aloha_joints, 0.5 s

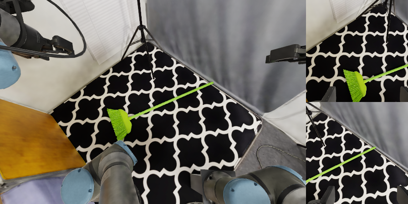R joints -73 -53 -110 -77 83 15, 376 -335 853, 52 2 -85, 1 -100 -2, 88. L joints -49 -61 -109 -81 74 29, 408 359 812, 44 -1 -90, 15 -99 9, 88. Camera 78 15 1176, 42 4 -91, 6 -100 -2
[-0.850, -1.061, -1.907, -1.413, 1.284, 0.503, 1.00, -1.273, -0.934, -1.924, -1.345, 1.455, 0.262, 1.00]

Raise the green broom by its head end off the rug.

[-0.976, -1.304, -1.857, -1.316, 1.378, 0.116, 1.00, -1.273, -0.934, -1.924, -1.345, 1.455, 0.262, 1.00]
